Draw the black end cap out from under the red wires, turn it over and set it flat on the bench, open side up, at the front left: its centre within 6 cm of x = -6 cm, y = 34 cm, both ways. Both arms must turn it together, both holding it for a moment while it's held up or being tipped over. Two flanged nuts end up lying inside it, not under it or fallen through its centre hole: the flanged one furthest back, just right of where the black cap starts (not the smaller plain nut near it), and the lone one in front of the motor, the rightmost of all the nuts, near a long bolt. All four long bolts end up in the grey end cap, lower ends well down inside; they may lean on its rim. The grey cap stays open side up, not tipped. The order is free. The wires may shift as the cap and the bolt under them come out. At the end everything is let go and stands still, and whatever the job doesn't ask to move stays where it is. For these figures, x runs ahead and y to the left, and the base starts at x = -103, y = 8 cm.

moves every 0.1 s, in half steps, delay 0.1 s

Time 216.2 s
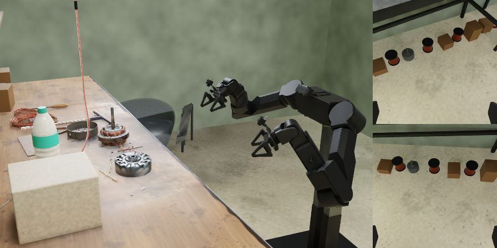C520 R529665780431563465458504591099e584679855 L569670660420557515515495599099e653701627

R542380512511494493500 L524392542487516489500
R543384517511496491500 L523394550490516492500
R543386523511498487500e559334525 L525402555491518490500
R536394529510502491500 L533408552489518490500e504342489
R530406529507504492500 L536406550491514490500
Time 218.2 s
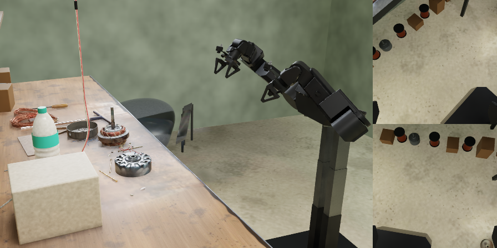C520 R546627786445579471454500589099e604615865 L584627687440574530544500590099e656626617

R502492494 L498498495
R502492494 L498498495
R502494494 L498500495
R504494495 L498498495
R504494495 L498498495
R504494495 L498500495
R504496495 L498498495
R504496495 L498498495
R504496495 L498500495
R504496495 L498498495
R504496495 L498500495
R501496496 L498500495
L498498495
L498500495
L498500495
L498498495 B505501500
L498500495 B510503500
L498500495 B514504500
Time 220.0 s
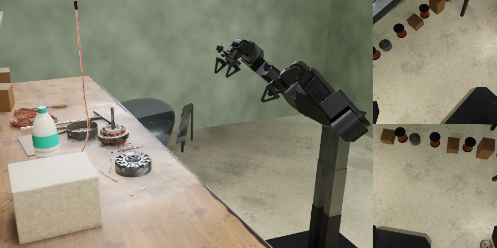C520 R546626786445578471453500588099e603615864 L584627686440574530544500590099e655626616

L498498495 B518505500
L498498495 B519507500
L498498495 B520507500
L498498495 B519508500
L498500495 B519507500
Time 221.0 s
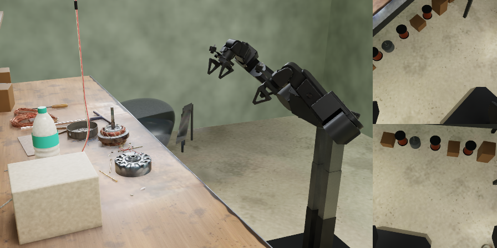C520 R536626779445578471453500588099e594615858 L574627680440574530544500590099e646626610

B520508500
B520507500
B520507500
B519507500
B519508500
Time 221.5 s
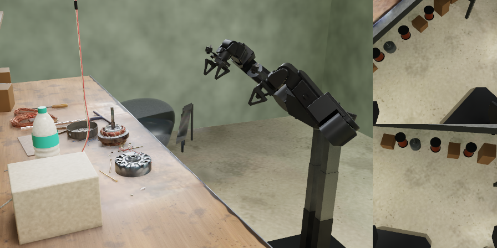C520 R532626776445578471453500588099e589615854 L569627676440574530544499590099e641626607

B519508500
B519508500
B519508500
B519507500
B519507500
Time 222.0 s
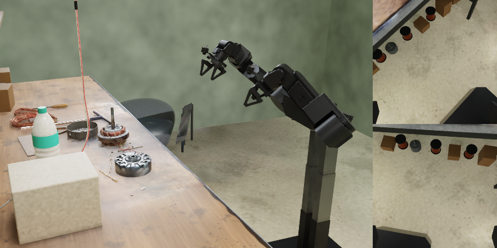C520 R526626772445578471453500588099e584615850 L564627672440574530544499590099e636626603

B519507500
B519508500
B519508500
B519508500
B519508500
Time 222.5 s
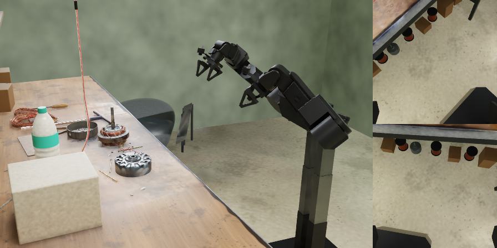C520 R522626769445578471453500588099e580615847 L559627669440574530544499590099e632626600

B519507500
B519507500
B519507500
B520507500
B520508500
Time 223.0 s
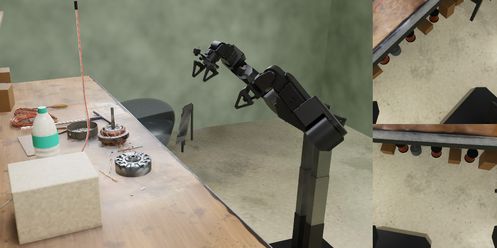C520 R517626765445578471453500588099e575615844 L554627665440574530544499590099e627626596

B520508500
B519508500
B519508500
B519508500
B519507500
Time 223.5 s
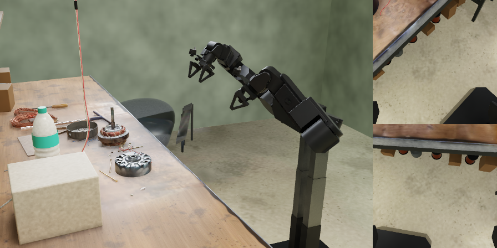C520 R512626761445578471453500588099e570615840 L549627661440574530544499590099e622626593

B519507500
B519507500
B519507500
B519508500
B519508500
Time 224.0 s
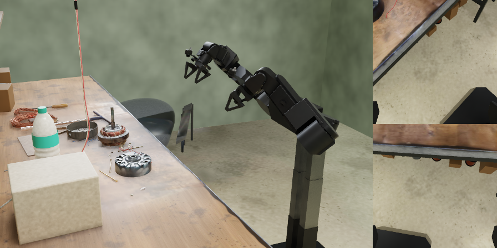C520 R507626758445578471453500588099e565615837 L544627658440574530544499590099e617626589

B519508500
B519508500
B519507500
B519507500
B520507500
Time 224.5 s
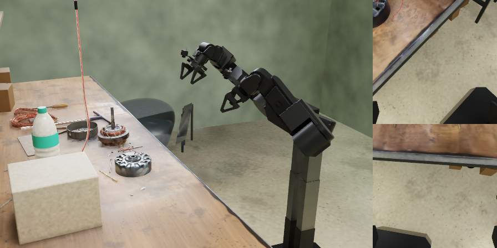C520 R502626754445578471453500588099e560615833 L540627654440574530544499590099e612626585

B520508500
B520508500
B519508500
B519508500
B519507500
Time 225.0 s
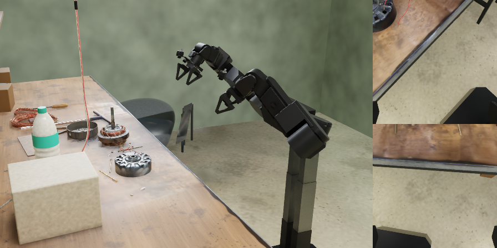C520 R497626751445578471453500588099e555615829 L535627651440574530544499590099e607626582

B519507500
B519507500
B519508500
B519508500
B519508500
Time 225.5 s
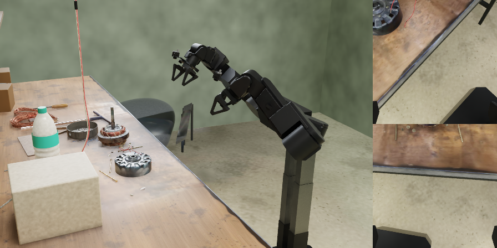C520 R492626747445578471453500588099e550615826 L530627647440574530544499590099e602626578

B519508500
B519507500
B519507500
B519507500
B520508500
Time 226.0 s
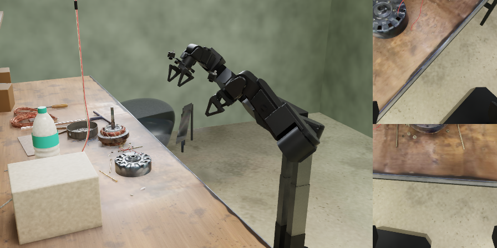C520 R487626743445578471453500588099e545615822 L524627643440574530544499590099e597626574

B520508500
B520508500
B519508500
B519507500
B519507500
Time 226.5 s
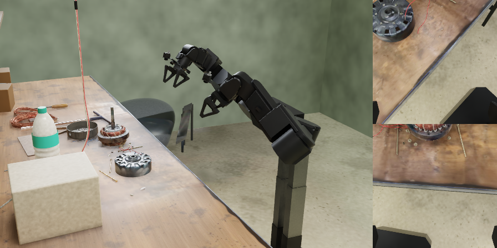C520 R482626740445578471453500588099e540615818 L520627640440574530544499590099e592626571

B519507500
B519507500
B519508500
B519508500
B519508500
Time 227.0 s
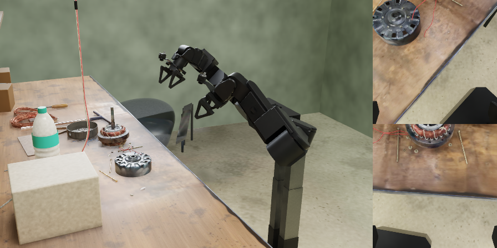C520 R477626736445578471453500588099e535615815 L514627636440574530544499590099e587626567

B519508500
B519508500
B519507500
B519507500
B519507500
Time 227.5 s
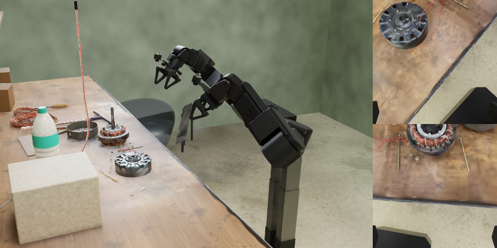C520 R472626732445578471453500588099e530615811 L510627632440574530544499590099e582626563

B519507500
B519508500
B519508500
B520508500
B520508500
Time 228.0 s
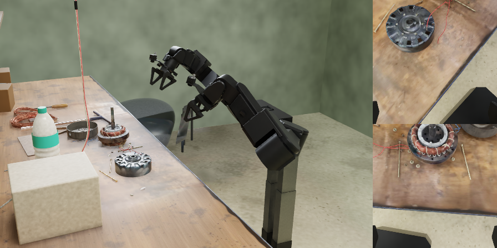C520 R468626729445578471453500588099e525615808 L505627629440574530544499590099e577626560

B520507500
B519507500
B519507501
B519508500
B519508500
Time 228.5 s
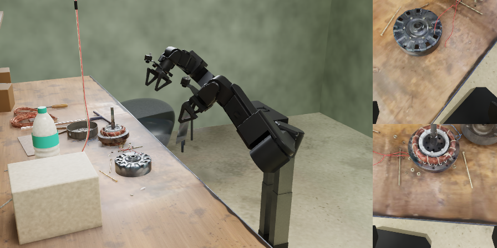C520 R463626725445578471453500588099e520615804 L500627626440574530544499590099e572626557

B519508500
B519508500
B519507500
B519507500
B519507500
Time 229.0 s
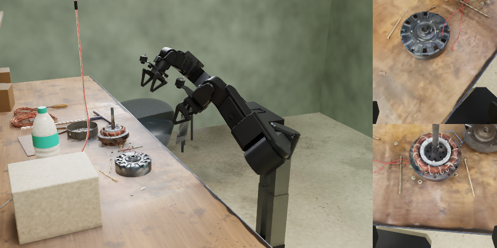C520 R458626722445578471453500588099e516615800 L495627622440574530544499590099e568626553

B519508500
B519508500
B519508500
B519508500
B519507500
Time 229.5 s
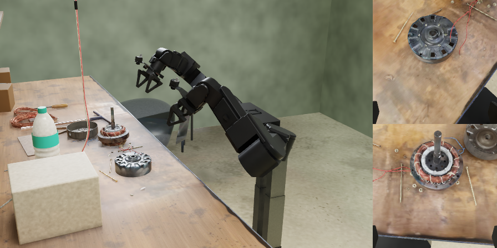C520 R452626718445578471453500588099e510615797 L490627618440574530544499590099e562626549

B519507500
B519507500
B520508500
B520508500
B520508500
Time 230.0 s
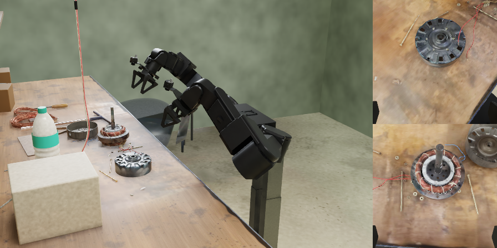C520 R448626715445578471453500588099e506615793 L485627615440574530544499590099e558626546

B519508500
B519507500
B519507500
B519507500
B519508500
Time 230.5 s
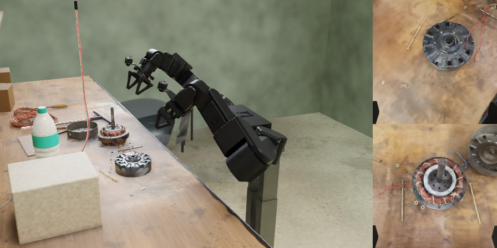C520 R443626711445578471453500588099e501615790 L480627611440574530544499590099e553626542

B515506500
B510505500
B505503500
hold
hold
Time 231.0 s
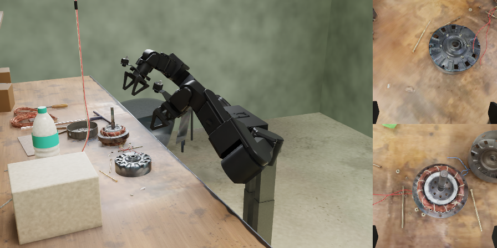C520 R440626709445578471453500588099e497614787 L477627609440574530544499590099e550626540

hold
R503504486503498499460 L505498498501504503460
R503508472503496497460 L510496497502508507460
R511516444509486492460 L519492488508510513460
R512528428514482490475e480450453 L526492486511514517474e564518480
